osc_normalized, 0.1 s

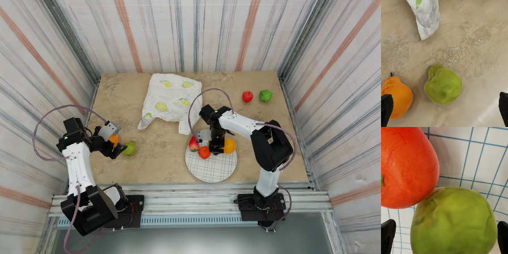R 260 -124 50, -2 -2 -100, 100 -8 -2, 93. L 232 314 164, 49 -40 -77, -64 -76 -1, 94. Camera -169 -7 965, 50 0 -87, -1 -100 -1

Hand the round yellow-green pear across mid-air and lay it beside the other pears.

[0.001, 0.002, 0.000, 0.000, 0.000, 0.000, -0.98, 0.000, 0.000, 0.000, 0.000, 0.000, 0.000, -0.99]
